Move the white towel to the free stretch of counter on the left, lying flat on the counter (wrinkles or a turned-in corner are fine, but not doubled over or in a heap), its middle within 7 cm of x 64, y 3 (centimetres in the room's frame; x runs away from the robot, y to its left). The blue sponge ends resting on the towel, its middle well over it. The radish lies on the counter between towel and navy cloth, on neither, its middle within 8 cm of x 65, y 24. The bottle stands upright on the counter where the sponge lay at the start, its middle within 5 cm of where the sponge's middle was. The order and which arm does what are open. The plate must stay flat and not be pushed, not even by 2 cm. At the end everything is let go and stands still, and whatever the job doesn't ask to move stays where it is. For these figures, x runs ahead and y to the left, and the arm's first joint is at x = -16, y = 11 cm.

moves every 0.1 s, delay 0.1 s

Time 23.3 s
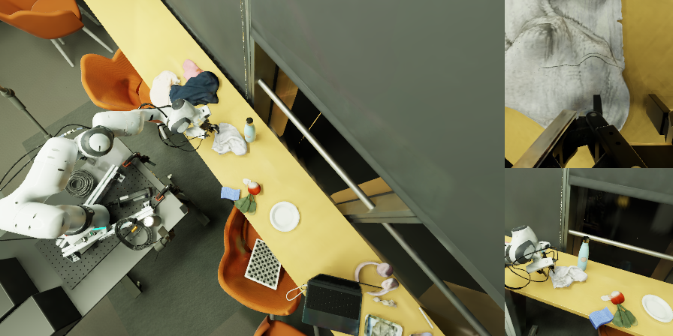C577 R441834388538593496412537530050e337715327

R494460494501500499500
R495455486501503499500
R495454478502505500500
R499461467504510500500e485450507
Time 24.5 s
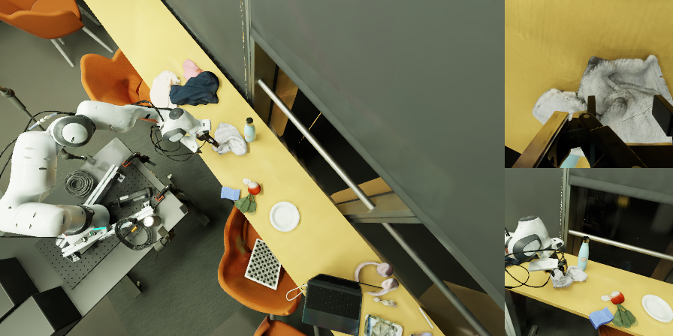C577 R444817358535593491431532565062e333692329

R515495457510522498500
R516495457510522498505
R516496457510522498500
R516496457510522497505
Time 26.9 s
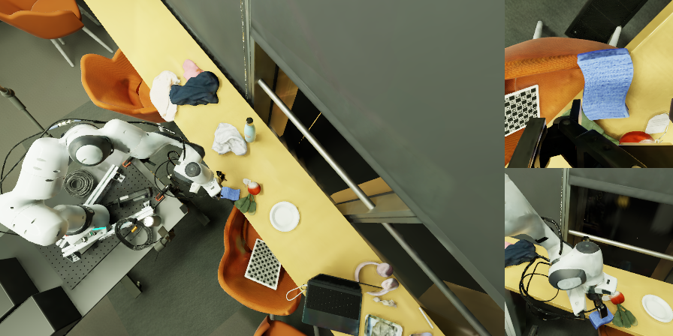C577 R460820295526596491523503597087e356685316

R510495486503507498500
R510495489502505498500
R509495492502504498500
R509495495502503498500
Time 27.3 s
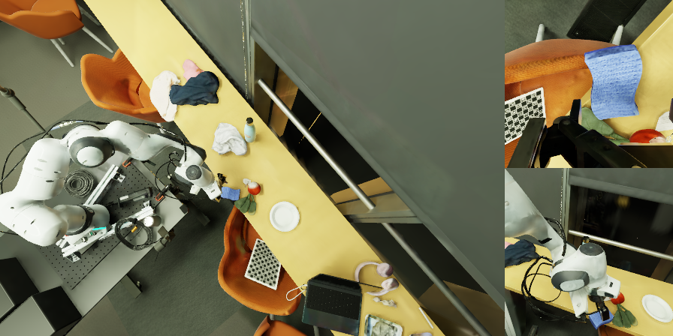C577 R460820292526596491527502596087e357685315

R508494496502502497500
R508494497501502497500
R508494497501502497500
R508495497
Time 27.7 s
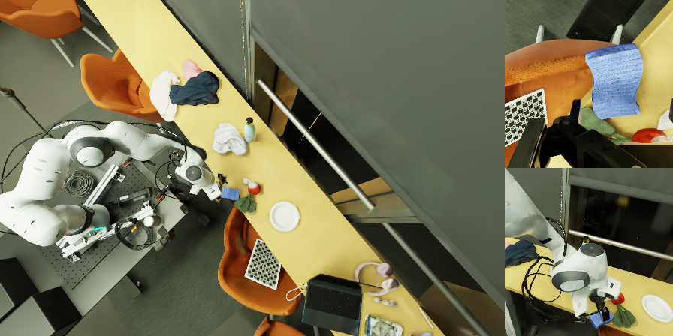C577 R460819292526596491529501596087e358685315

R507496498
R505498499
R503499500
hold
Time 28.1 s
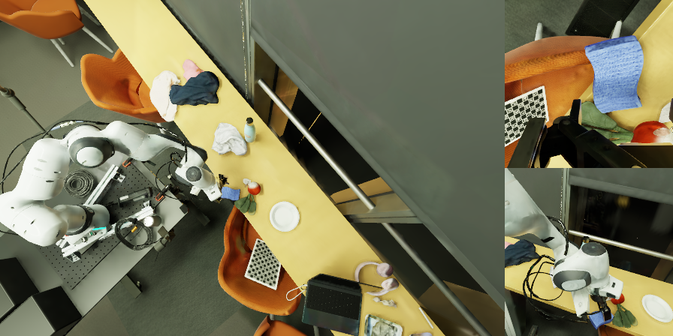C577 R462818291527596491530500595087e358685314

hold
hold
hold
hold
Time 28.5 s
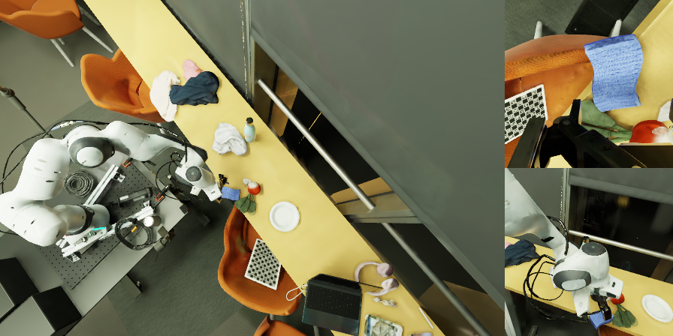C577 R462818291528596491529500596087e358685314

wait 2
R503514501500497500500
R506526501500494500500
R509536501500493500500
R512539498500494500500
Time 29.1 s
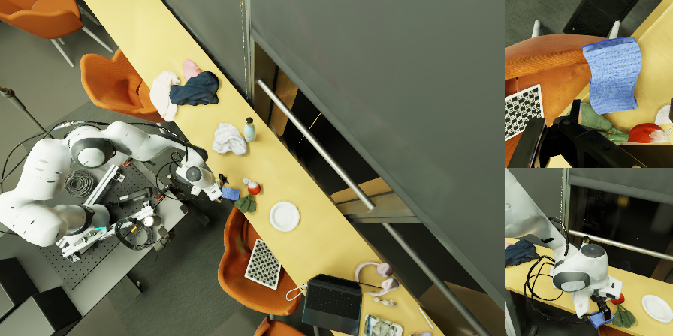C577 R462822292528596493525500597087e359688314

R513537497499495500500
R512529498499497500500
R511524500
R509520501
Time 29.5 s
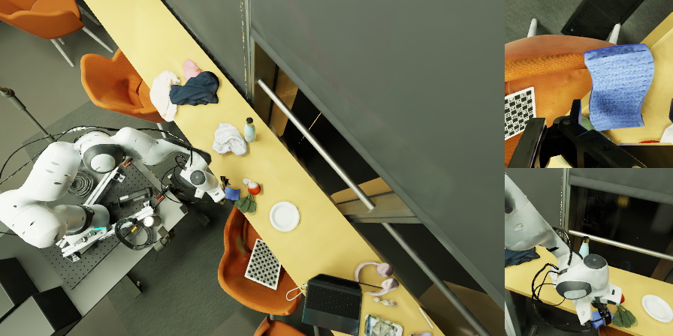C577 R464830291528596493521501598087e363694312

R507518501
R506515500
R506514499
R506514499
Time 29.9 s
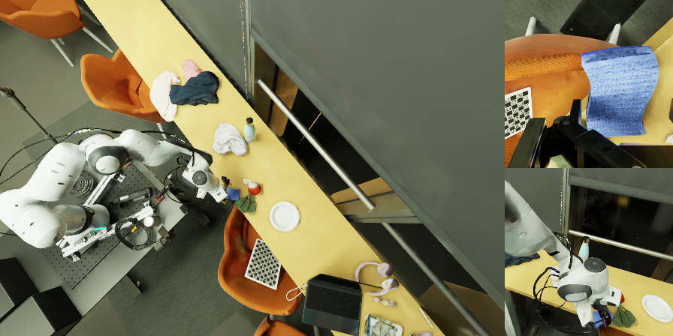C577 R466834291528596493520501598087e364698311

R505513499
R504512499
R504511499
R503510500
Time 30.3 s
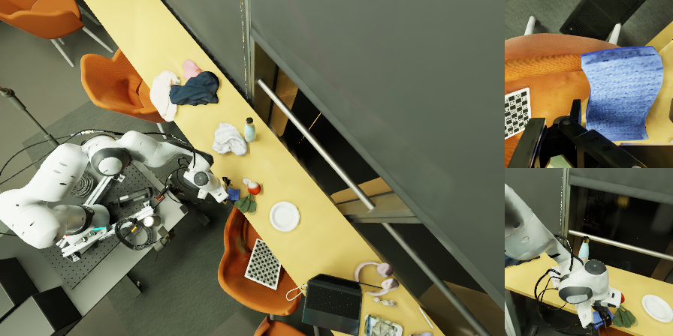C577 R466836291528596493519501598087e364700310

R503509500
R503507500501502499460
R502506499501502499460
R502505499501501500460
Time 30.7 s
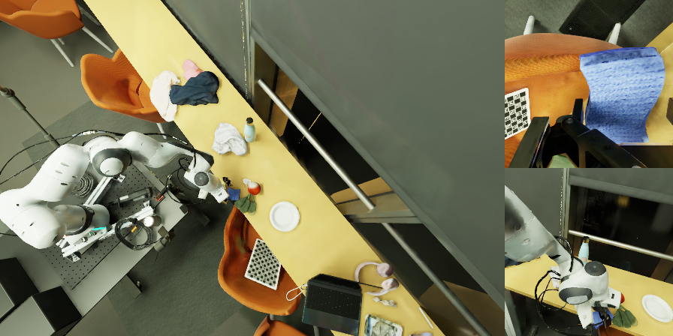C577 R467837291528596494520501598072e365701310

R501505499500501500460
R502504499500501500460
R501504500500500500460
R500503500500500500460
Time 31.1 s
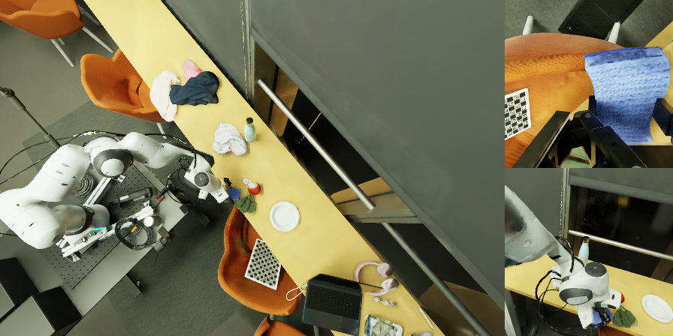C577 R467837291529596494520500598058e365701310

R499503500500500500460
R499503500
R498503500
R498503500
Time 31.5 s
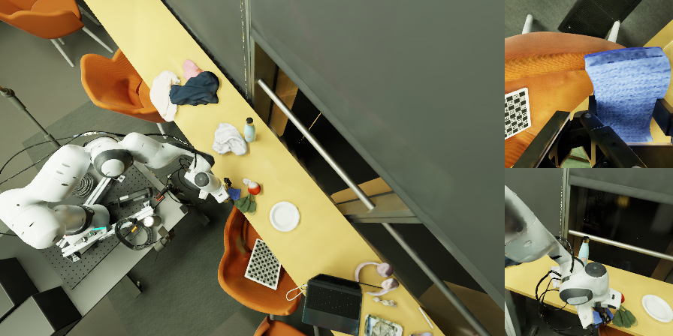C577 R467837291529595494520500598058e365701309

R498503500
R498503500
R498503500
R498503500
R498503500
R498503500
R498503500
R498503500
R498503500
R498489501
R498475503
R497462509
R495450515500498501490
R490450526500495502490
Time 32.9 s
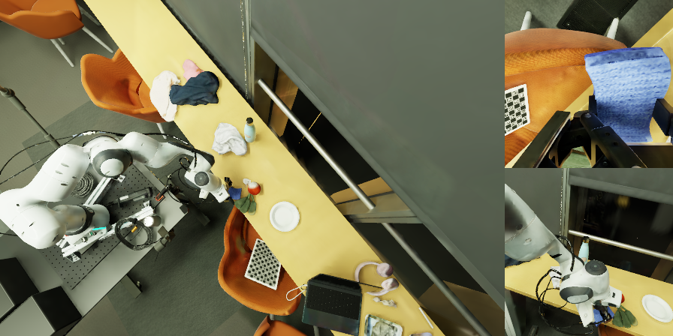C577 R470833293531595494519500598058e364699310

R483456535500493503490
R479466541500492504490
R478474543499491504490
R479479542499491504490
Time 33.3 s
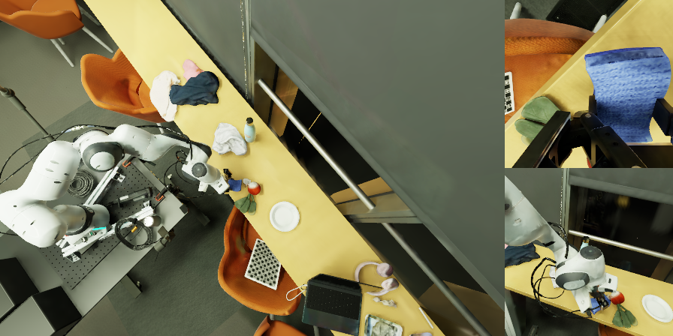C577 R469824306532595498511499599058e360693314

R481481541499491504490
R482481541499490503490
R485481542499490503490
R486481544499490503490
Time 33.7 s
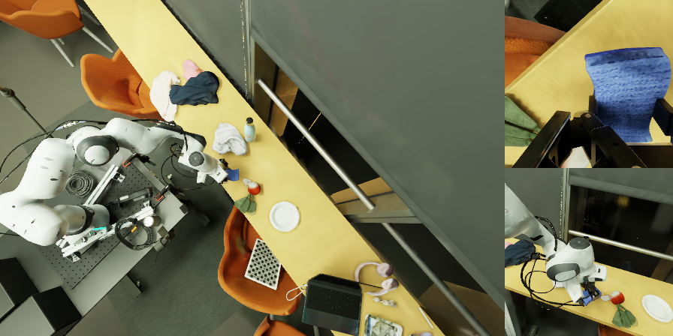C577 R465822320532595500501500600058e355692318

R488481545499490503490
R488481545499490503490
R489481544499490503490
R489482544499490503490
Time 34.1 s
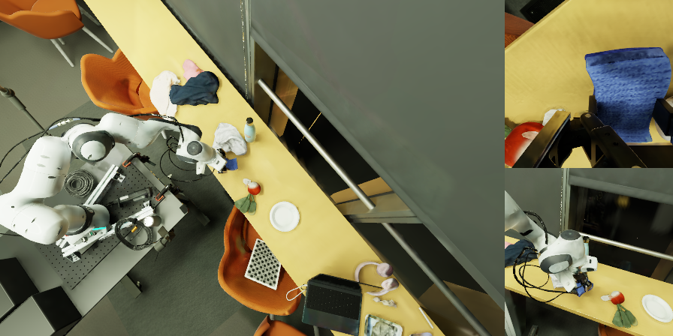C577 R463819335531595504489500599058e351691320

R489482544499490502490
R490483544499490502490
R490484544498490502490
R490486544498490502490
